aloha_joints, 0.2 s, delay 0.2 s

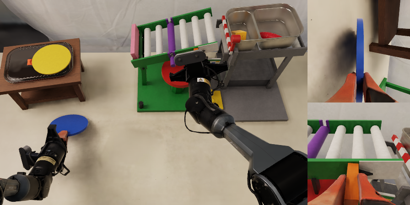R joints 30 108 -72 72 -34 -75, 514 -148 243, 96 -9 -26, -1 -95 31, 15. L joints 1 99 -15 2 -47 -91, 340 281 71, 85 -4 -52, 52 -3 85, 8. Camera -2 -8 849, 51 -1 -86, -2 -100 0
[0.016, 1.724, -0.256, 0.030, -0.814, -1.588, 0.08, 0.521, 1.886, -1.252, 1.263, -0.589, -1.315, 0.15]

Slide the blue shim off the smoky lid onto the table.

[0.007, 1.728, -0.274, 0.016, -0.801, -1.596, 0.00, 0.521, 1.886, -1.252, 1.263, -0.589, -1.315, 0.00]
